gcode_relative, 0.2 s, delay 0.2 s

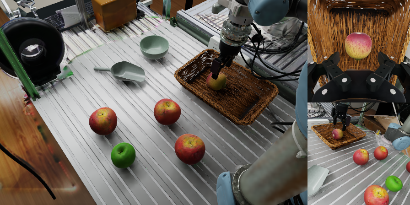R 427 -208 93, 0 0 -100, 12 -99 0, 88. Camera 121 391 712, 46 -39 -80, -64 -77 1

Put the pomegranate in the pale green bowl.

G91 G1 X-0.5 Y0.5 Z-17.4
